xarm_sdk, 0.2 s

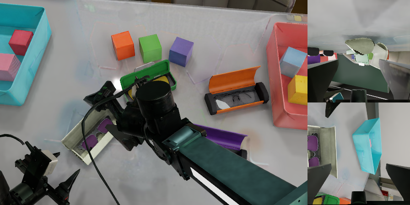R 415 150 186, 33 84 -43, 23 38 90, 97. L 331 242 52, 76 -48 -43, 54 84 0, 70. Camera 137 2 762, 48 4 -87, 8 -100 0
right.set_servo_cartesian([414.6, 149.6, 186.0, 115.7, -3.9, 156.9])
right.set_gripper_position(848)
left.set_servo_cartesian([331.4, 242.2, 52.2, 179.5, 64.8, 147.1])
left.set_gripper_position(613)

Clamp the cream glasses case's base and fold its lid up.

right.set_servo_cartesian([409.3, 141.1, 193.8, 116.2, -3.9, 157.4])
right.set_gripper_position(847)
left.set_servo_cartesian([316.7, 244.3, 79.5, 181.0, 64.8, 148.3])
left.set_gripper_position(751)
